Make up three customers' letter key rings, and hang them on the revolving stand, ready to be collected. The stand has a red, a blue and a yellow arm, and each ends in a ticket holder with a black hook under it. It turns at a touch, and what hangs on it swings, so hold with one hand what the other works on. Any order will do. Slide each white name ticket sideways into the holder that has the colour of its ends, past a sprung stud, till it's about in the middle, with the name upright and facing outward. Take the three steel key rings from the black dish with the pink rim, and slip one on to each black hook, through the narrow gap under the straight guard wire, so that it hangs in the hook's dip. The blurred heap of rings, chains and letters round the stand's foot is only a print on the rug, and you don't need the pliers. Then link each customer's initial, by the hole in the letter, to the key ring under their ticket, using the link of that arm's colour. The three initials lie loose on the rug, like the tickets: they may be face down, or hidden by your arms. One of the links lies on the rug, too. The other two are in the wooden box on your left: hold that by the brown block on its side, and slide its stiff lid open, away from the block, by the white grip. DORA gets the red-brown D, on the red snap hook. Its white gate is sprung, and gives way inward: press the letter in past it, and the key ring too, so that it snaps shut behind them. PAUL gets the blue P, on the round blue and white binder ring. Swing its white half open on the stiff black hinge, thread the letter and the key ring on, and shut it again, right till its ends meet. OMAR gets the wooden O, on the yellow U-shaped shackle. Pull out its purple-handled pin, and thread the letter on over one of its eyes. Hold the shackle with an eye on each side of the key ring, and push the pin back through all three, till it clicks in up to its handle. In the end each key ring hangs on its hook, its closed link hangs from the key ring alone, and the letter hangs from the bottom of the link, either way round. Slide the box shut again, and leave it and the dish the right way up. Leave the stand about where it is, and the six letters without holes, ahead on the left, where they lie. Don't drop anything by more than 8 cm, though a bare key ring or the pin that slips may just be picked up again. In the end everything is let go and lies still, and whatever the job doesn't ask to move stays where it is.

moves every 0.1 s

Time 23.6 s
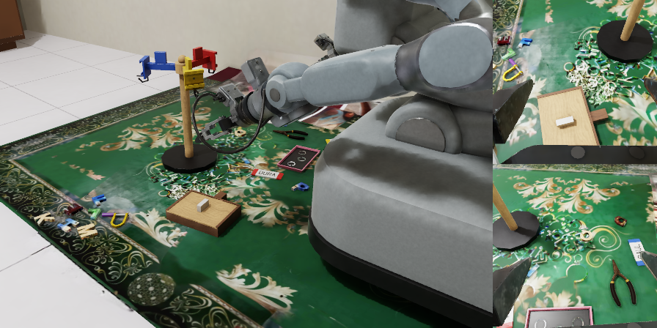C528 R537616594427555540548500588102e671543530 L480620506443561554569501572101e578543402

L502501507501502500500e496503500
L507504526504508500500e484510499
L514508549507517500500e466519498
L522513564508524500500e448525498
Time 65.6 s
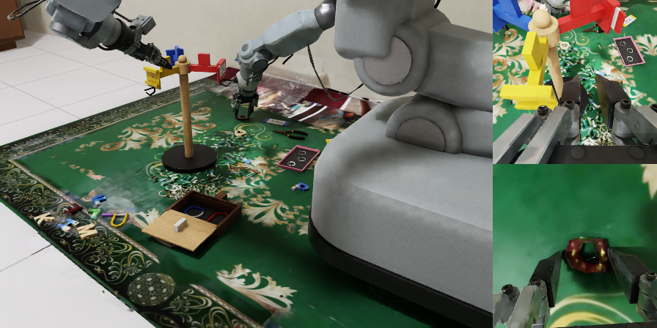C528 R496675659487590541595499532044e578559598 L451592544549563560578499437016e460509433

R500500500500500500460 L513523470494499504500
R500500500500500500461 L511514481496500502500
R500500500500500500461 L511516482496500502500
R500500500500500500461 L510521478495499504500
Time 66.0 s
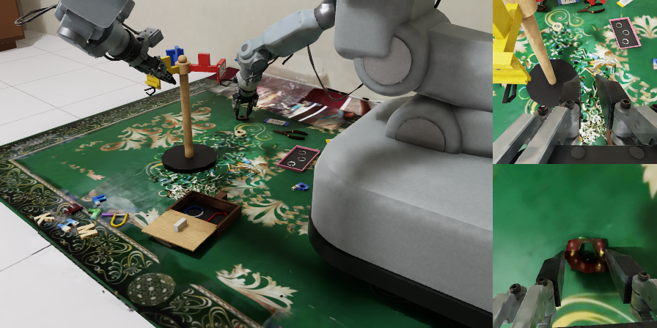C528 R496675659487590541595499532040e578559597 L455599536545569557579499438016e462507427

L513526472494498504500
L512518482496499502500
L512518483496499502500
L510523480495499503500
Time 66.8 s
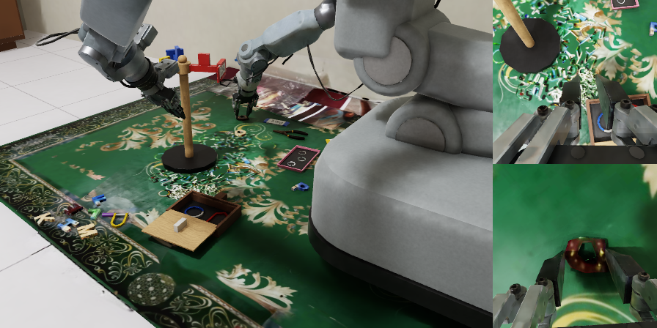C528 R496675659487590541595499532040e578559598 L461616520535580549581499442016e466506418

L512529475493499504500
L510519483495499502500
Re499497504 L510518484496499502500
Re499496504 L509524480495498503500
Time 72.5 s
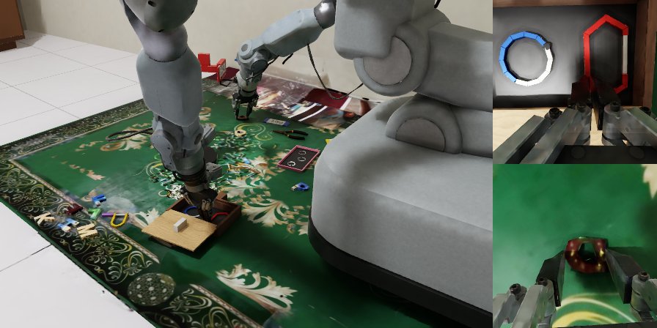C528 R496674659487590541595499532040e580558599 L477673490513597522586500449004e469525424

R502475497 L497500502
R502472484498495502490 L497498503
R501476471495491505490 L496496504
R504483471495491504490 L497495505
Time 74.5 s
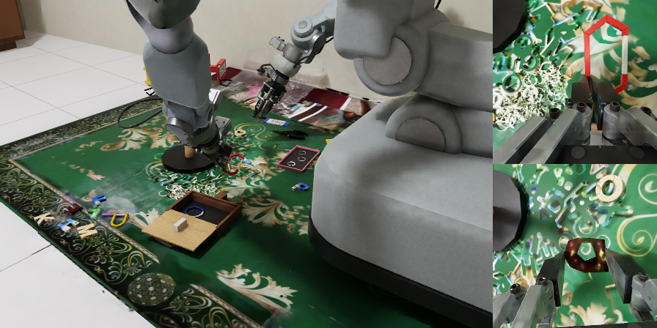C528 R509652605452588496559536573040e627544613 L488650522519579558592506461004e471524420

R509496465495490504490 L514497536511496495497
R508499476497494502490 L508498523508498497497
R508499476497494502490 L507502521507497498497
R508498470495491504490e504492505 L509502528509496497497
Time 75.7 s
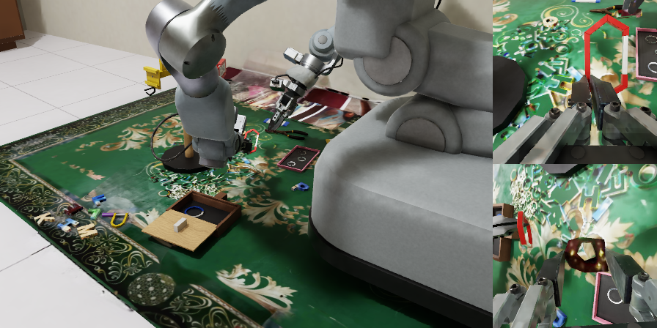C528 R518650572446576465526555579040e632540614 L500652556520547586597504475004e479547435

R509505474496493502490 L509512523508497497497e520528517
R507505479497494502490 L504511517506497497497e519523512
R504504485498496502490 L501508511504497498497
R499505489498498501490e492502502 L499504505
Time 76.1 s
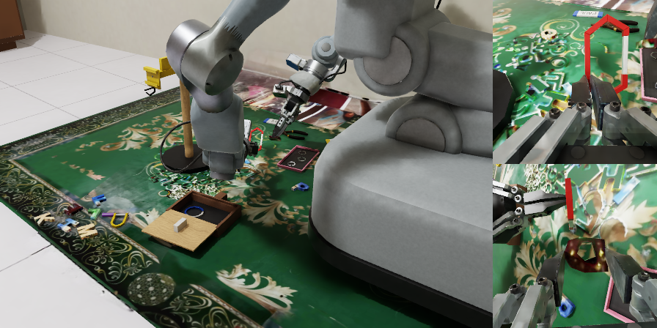C528 R520652564447573458519559579040e631541613 L503656562519539590598503478004e485555441

R495505491499498501490e490503502 L498502501
R493504494 L498500500
R494503495499499500490
R494503495499499500490
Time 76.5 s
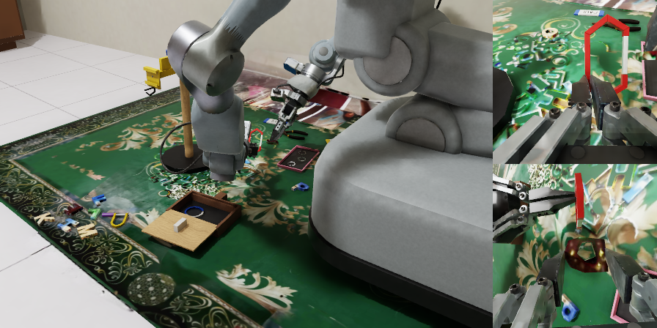C528 R518653562447572456517560578040e628543614 L503656562518540590598503479004e485556441

R494503496499498501490 Le506504495
R495504495 Le507504495
R497504498
R498501498
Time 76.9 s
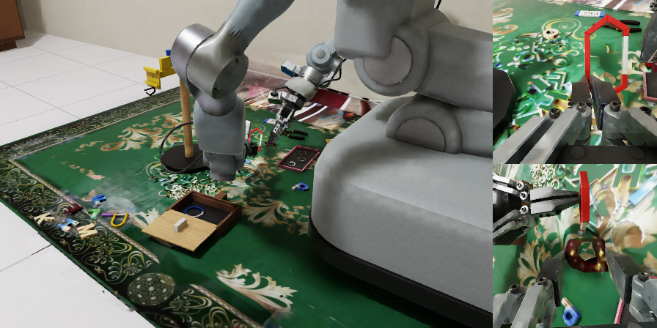C528 R516654560447571454515561578040e626544613 L503656563518539590598503479004e487557440

hold
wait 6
R495500500498499500490
R490499501496499499490
R486499504
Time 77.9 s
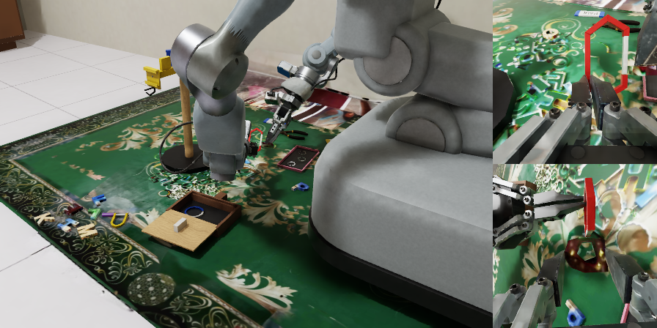C528 R514654560448570451514563576040e624545613 L503656563518539590598503479004e487557440

R487500505
R491500504
R494502502
R495503500e492500502
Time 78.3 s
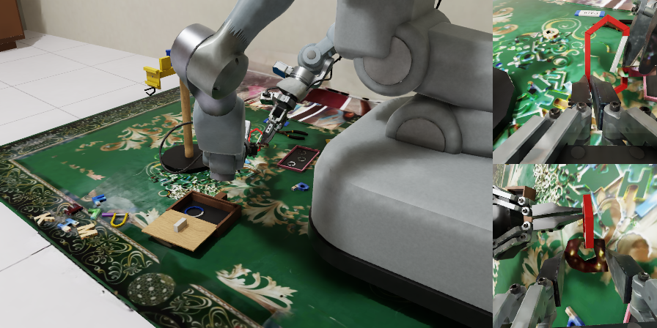C528 R511654560448570451515563576040e621546613 L503656562518539590598503479004e487557440

R495503499e492499503
R497505500
R498506499
R499505499
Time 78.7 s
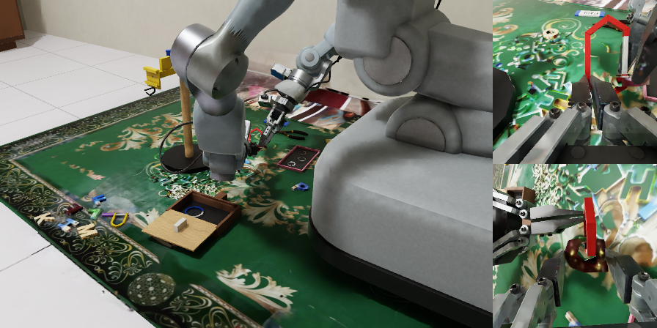C528 R510656559448570451515563576040e619547613 L503656562518539590598503479004e487557440

R500503499
R501502500
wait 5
R500500500500500500514
R500500500500500500514
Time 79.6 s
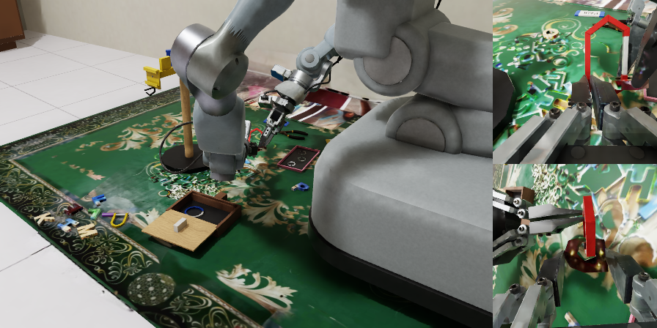C528 R510656559448570451515563576040e619547613 L503656563518539590598503479004e487557440

R500500500500500500512
hold
hold
hold
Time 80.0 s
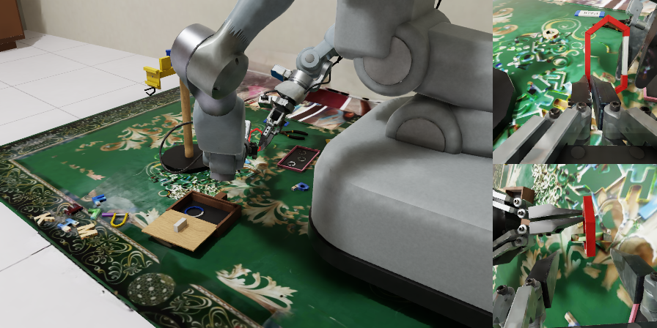C528 R510656559448570451515563576052e619547613 L503656563518539590598503479004e487557440

hold
R507492506500500500482
R513483512500500500482
R521483511508499499487
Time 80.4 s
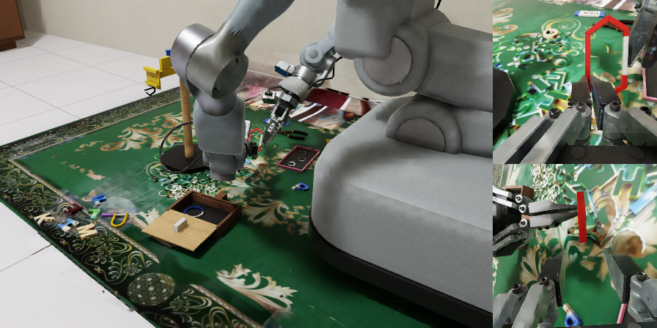C528 R513654562448571452515563576038e622544614 L503656563518539590598503479004e487557440

R523485505515498499500
R526490496517497499500
R529497495517496498500
R529504495517497498500
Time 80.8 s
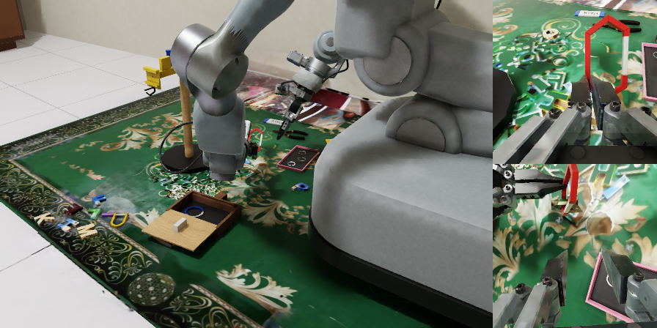C528 R524653566452584473514537592035e630538616 L503656563518539590598503479004e487557440

R527508497517497498500
R518505495509498498500
R514506496508499499500
R514509502512499499500
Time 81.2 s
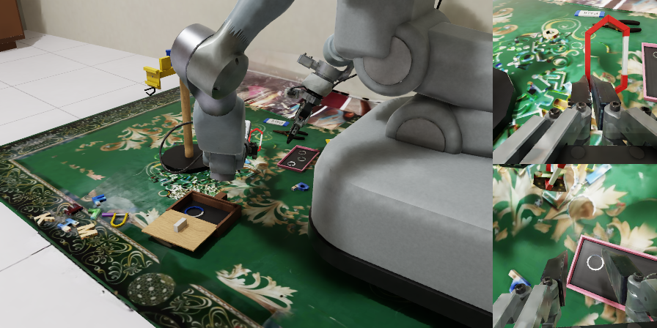C528 R531655567454588487513522597035e632538615 L503656563518539590598503479004e487557440

R517511495510498498500
R509505495505499499500
R506505498504499499500
R505506500505499499500
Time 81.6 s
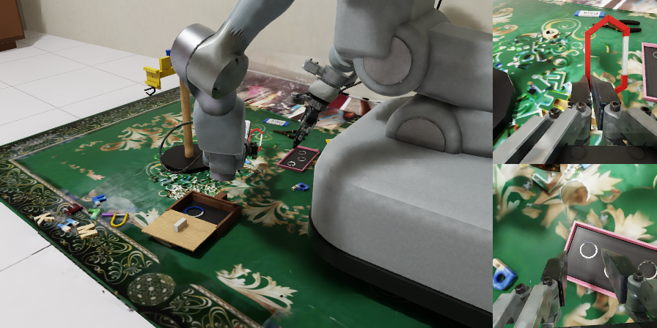C528 R535659566456590496511509599035e632541613 L503656563518539590598503479004e487557440

R507507498505499499500
R507507499505499499500
R506506499504499499500
R505506500504500499500
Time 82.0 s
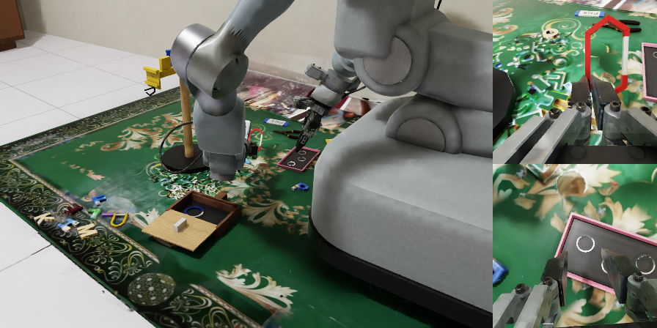C528 R538662566457590502510502599035e631543612 L503656563518539590598503479004e487557440

R506507500505500499500
R504505499503499499500
R503502498
hold
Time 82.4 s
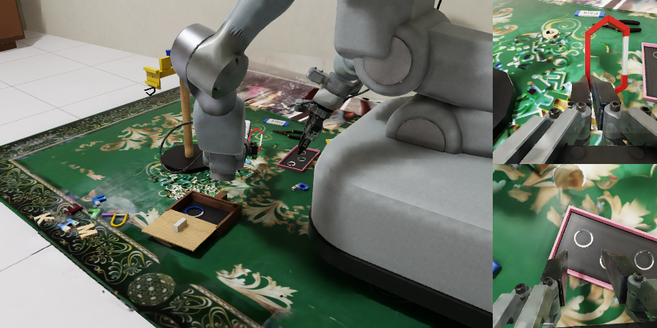C528 R539663566457590505510499600035e631545611 L503656563518539590598503479004e487557440

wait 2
R494508502500505500500
R488515503500510500500
R490512502500507501500
R492511504500506500500
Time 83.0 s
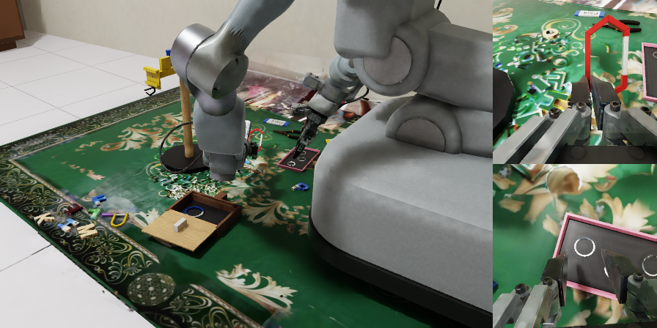C528 R536667566458590509519499598035e628549608 L503656563518539590598503479004e487557440

R492511504500507500500
R490510503500507500500
R494509503500505500500
R497508503500503500500
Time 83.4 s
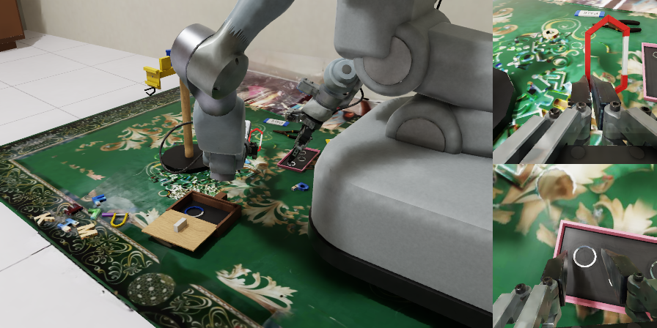C528 R533671567459590512526499597035e626553605 L503656563518539590598503479004e487557440

R500508501
R501507500
R500505499
R500505499
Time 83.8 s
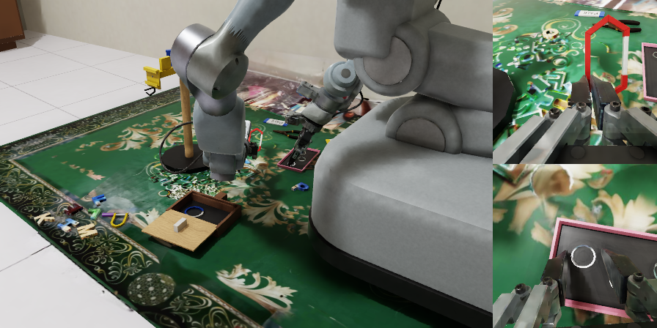C528 R533674568459590513527499596035e626554604 L503656563518539590598503479004e487557440

R500505499
R501504499500500500465
R501502499500500500466
R502502500500500500477
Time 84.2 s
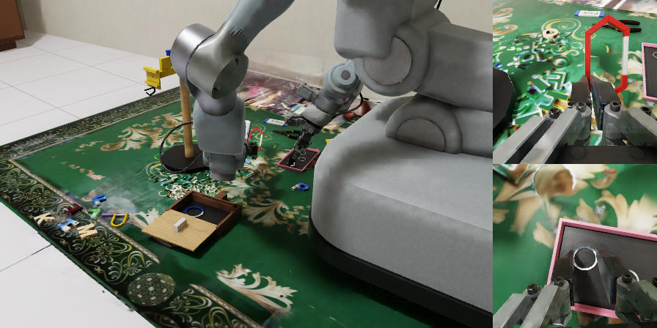C528 R533674567458590512527499596023e625555603 L503656563518539590598503479004e487557440

R502502501500500500478
R502502501500500500478
R502502501500500499478
R503502501
R503502501
R503502501
R503502501
R503502501
R503502501
R503502501
R503502501
R504489500 L499496501500498493497
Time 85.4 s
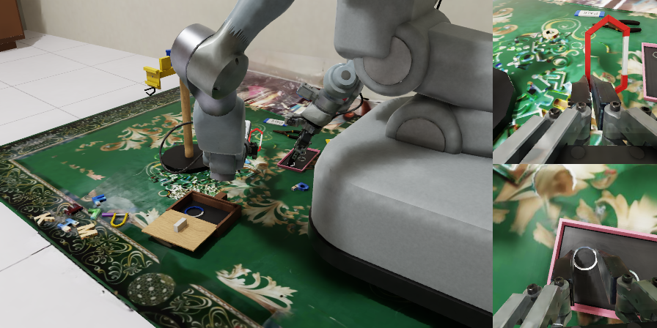C528 R533674567459590512527499596023e626554604 L503655563519539590598501480004e487557440

R505476500 L498492501500495485497
R495466499501500506490 L495490501500493483497
R487462498503500512490 L495491499500493483497
R493475497502501508490 L497494499500496489497
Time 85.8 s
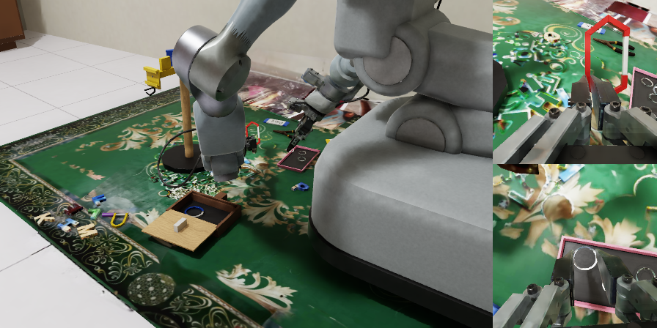C528 R531662568451586515527498596023e630550606 L502652563520534592597478487004e488557438

R492478495501500509490 L497494500499496490497e508503492
R484472499503500513490 L495493500499495487497e509504491
R489477498502500510490 L495492500500495489497
R487477497502500510490 L496493500500495489497
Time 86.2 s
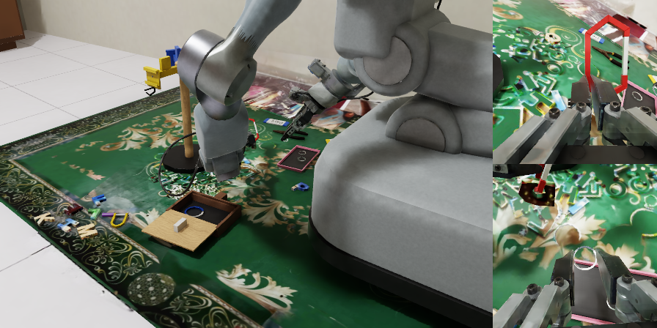C528 R526652567438577518527499596023e633548606 L501649563519532593592462494004e491558436

R482472500504500513490 L497492500500495486497
R486477499502500511490 L497494500500496489497
R487479498502500511490 L495494500500495489497
R482474500504500513490 L496492500500494486497
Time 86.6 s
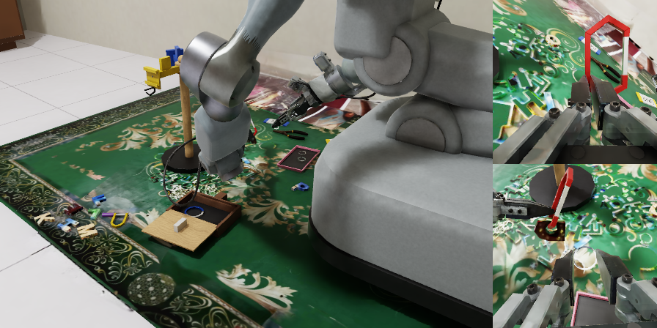C528 R518641568426563522527499596023e634548606 L500646564518529594584446500004e492559435

R485480498502500510490 L497493500500496488497
R484480499502500511490 L497493500500496488497
R480475500504500513490 L495493500500495486497
R484481499503500510490 L496494500500496489497
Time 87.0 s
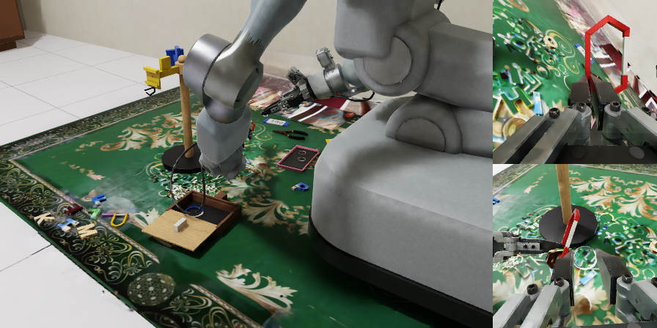C528 R511631568416548524527499596023e633550605 L499644564518525595572431505004e493559433

R484481499502500511490 L496494500500496489497
R480476501503501513490 L495492501500495486497
R483482501503501510490 L496493500500496489497
R482480501503500511490 L496493500500495489497
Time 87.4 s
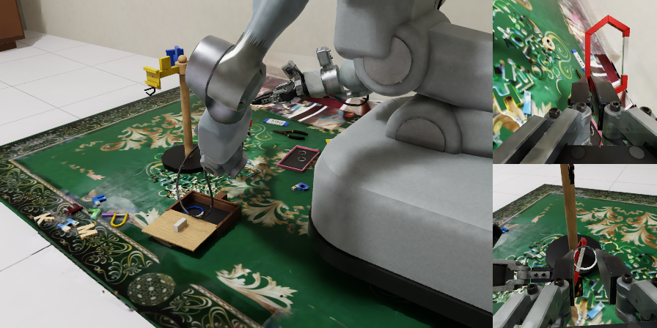C528 R503622567409533526527499596023e631553603 L497641564516523596559420509004e494559432

R479475503504500514490 L495492500500494486497
R482479503503501511490 L497493500500496489497
R484483499502501507490 L496493501500496488497
R483482495502501506490 L495492501500495486497
